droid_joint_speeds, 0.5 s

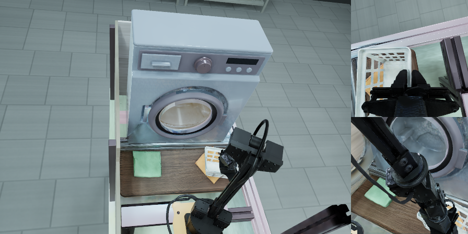R joints -28 2 62 -57 21 -53, 156 -144 105, 3 -40 -92, -98 18 -12, 7. Camera -201 250 915, 58 -22 -79, -13 -98 18

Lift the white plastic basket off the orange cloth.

[0.29, 0.07, -0.25, 0.83, 0.68, -0.04, 1.00]
